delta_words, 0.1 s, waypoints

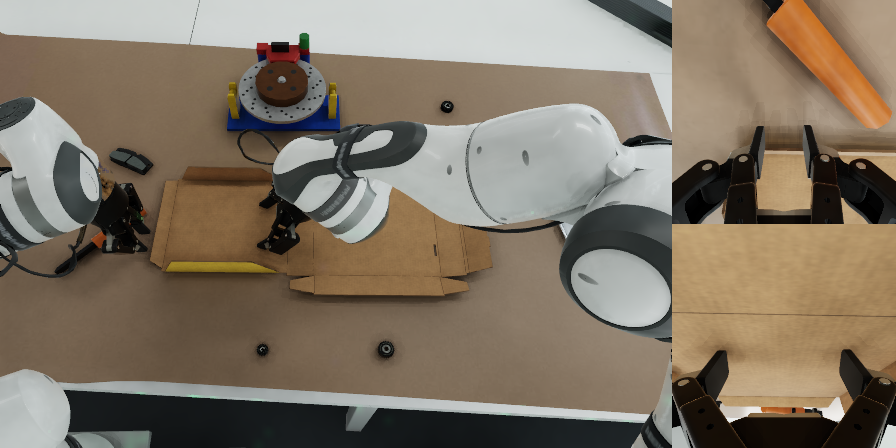R -114 829 453, -64 77 -1, 2 1 -100, 87. L -332 811 412, 17 98 0, -2 1 100, 35. Camera 837, 3 87 49, 100 -4 0

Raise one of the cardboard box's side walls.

R right 4 down 5 near 4 tipright 1 close 1 L left 1 down 9 away 1 cw 2 open 1
